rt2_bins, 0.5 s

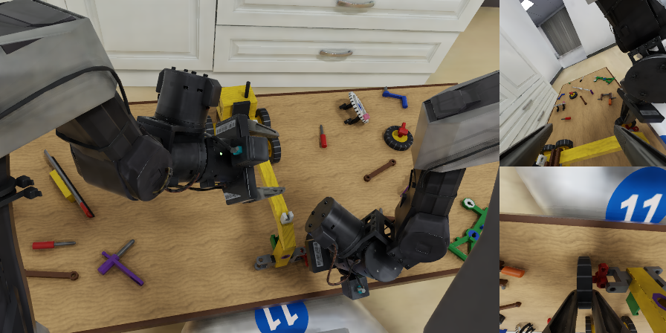R 209 -74 356, 50 4 -86, -8 100 0, 16. L 273 31 533, 22 -85 -48, -91 0 -42, 76. Camera -39 181 992, 54 -20 -81, -19 -97 12

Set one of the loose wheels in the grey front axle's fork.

0 127 135 128 128 128 128 255 128 128 128 128 128 128 48
